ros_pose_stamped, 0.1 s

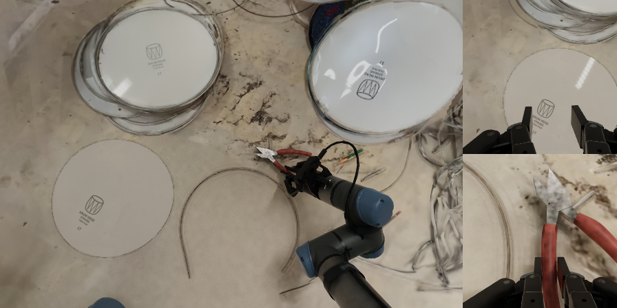R 531 -218 37, 34 46 -82, 80 -60 0, 17. L 372 456 403, 46 -2 -89, 0 -100 2, 40. Camera 459 -41 794, 17 1 -99, 2 -100 -1
right_pose: {position: {x: 0.5305, y: -0.2177, z: 0.0367}, orientation: {x: -0.855, y: -0.425, z: -0.265, w: 0.135}}
right_gripper: {position: 0.0172}
left_pose: {position: {x: 0.3717, y: 0.4561, z: 0.4028}, orientation: {x: 0.971, y: 0.005, z: 0.239, w: 0.011}}
left_gripper: {position: 0.0402}

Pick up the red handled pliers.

right_pose: {position: {x: 0.5360, y: -0.1806, z: 0.0829}, orientation: {x: -0.838, y: -0.458, z: -0.260, w: 0.145}}
right_gripper: {position: 0.0001}
left_gripper: {position: 0.0397}
